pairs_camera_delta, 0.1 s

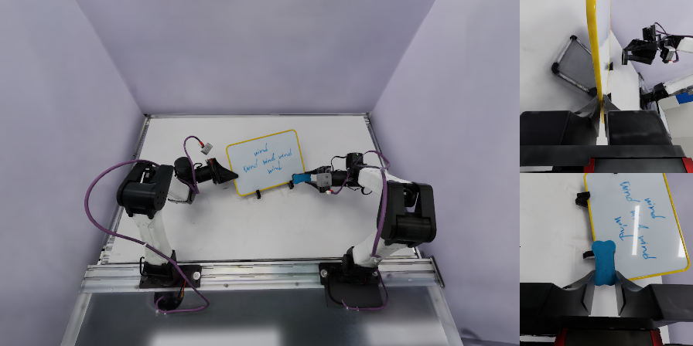R 187 18 888, -92 2 38, -7 -99 -12, 33. L -101 5 899, 92 -29 25, 29 8 -95, 6. Camera 853, 1 -52 -85

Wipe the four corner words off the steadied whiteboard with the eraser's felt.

R: position x=+0 y=+0 z=-1 rotation rx=+0.0 ry=-0.8 rz=+0.2 grip=-10 | L: position x=+0 y=+0 z=+0 rotation rx=+0.0 ry=+0.1 rz=+0.1 grip=-6
